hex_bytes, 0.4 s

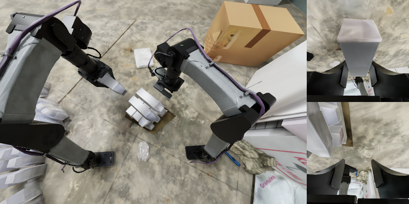R 113 442 224, -2 100 3, 65 -1 76, 71. L -211 386 259, 6 98 17, 57 -18 80, 49. Camera 613, 3 93 37, 100 -3 0

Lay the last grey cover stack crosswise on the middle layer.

8068067FE7FF8018042CA5E67347718217DA84F980
